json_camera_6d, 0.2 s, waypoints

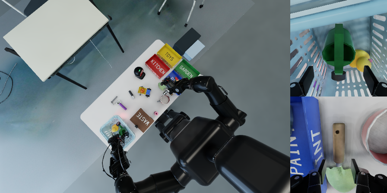R 231 -67 1004, 11 0 99, -73 68 8, 48. L -213 340 904, -13 -14 98, -87 50 -4, 84. Camera 1047, 0 -10 -100
{"right": {"position": [0.231, -0.067, 1.004], "rotation": [0.676, 0.733, -0.074, -0.729, 0.680, 0.077], "gripper": 0.048}, "left": {"position": [-0.213, 0.340, 0.904], "rotation": [0.483, 0.856, 0.185, -0.866, 0.498, -0.043], "gripper": 0.084}}

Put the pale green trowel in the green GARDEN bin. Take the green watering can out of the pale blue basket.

{"right": {"position": [0.231, -0.067, 1.004], "rotation": [0.675, 0.734, -0.074, -0.730, 0.679, 0.076], "gripper": 0.049}, "left": {"position": [-0.213, 0.340, 0.913], "rotation": [0.482, 0.858, 0.179, -0.867, 0.496, -0.046], "gripper": 0.085}}
